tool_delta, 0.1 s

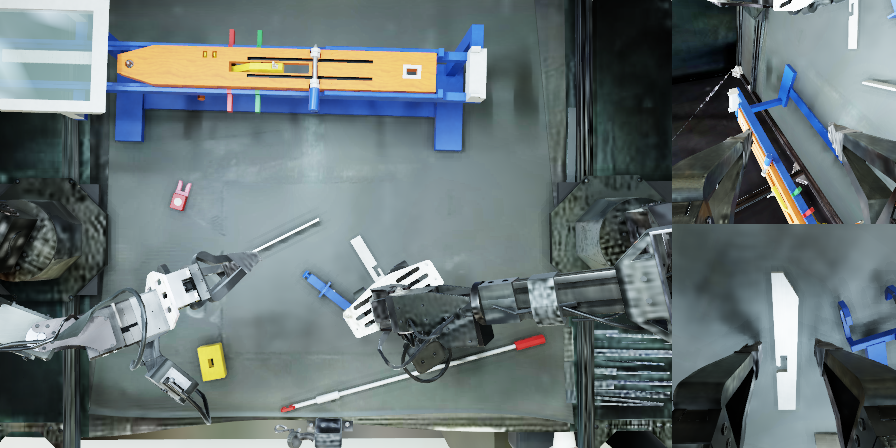R 80 819 -89, 0 100 0, -85 0 -52, 39. L -112 597 -39, 82 51 27, -46 86 -22, 60. Camera 839, 0 100 2, 100 0 0

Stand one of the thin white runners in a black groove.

R500499503501500500501 L500500500500500500501
